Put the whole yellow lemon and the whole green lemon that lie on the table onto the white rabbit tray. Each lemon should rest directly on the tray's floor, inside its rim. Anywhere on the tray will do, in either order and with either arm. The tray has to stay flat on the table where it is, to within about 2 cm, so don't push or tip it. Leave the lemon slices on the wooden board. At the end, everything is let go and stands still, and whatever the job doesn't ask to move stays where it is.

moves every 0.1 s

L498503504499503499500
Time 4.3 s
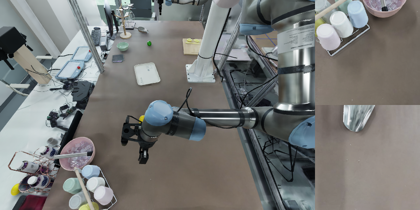C555 R503679725503600505502495600088 L481660294473596493495506600088

L491510515498510497500
L482523532496521495500
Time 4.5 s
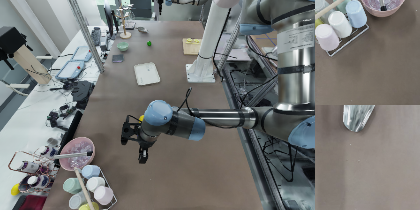C555 R503679725503600505502495600088 L481660295473596493498507600088

L473537554493534491500
L467553577492547489500
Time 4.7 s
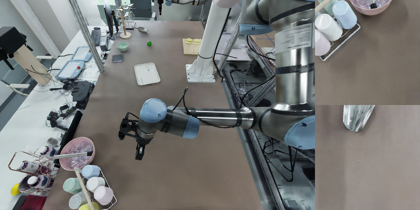C555 R503679725503600505502495600088 L478664300476597494510509599088

L465567598491558486500
L474556581493548489500
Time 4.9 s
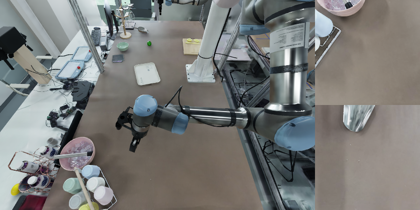C555 R503679725503600505502495600088 L473672311480598495533512594088

L478565594493553488500
L486572604494557487500
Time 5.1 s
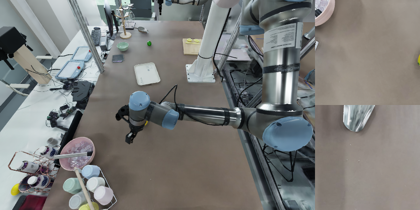C555 R503679725503600505502495600088 L470679322484599496552512584088

L491558585496545490500
L498565596497550489500
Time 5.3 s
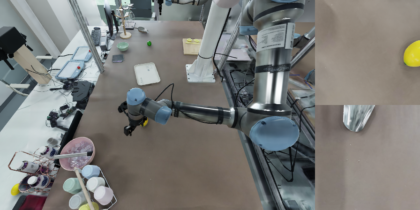C555 R503679725503600505502495600088 L468687333488599497570511571088

L505567600498550489500
L511569603499551489500
